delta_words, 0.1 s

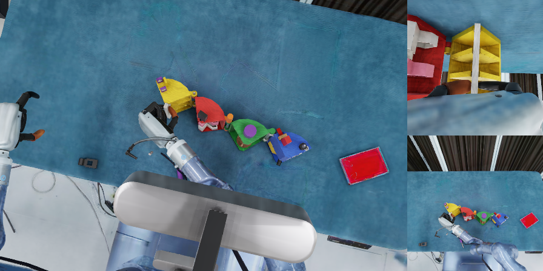R -103 999 271, 32 51 80, -94 5 35, 8, tips 4 104 102, -8 114 130, -13 79 74, -29 85 66, -47 88 59. L -407 878 215, 47 80 36, -2 -40 92, 77, tips 1 85 130, 13 154 135, 23 76 92, 36 81 76, 55 87 71. Camera 1103, 0 98 18, 100 0 0

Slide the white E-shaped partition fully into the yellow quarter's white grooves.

R left 2 up 1 near 1 tipaway 0 open 20t499499504i499507503l500500500 L right 0 open 7t500500500i500500500m500500500
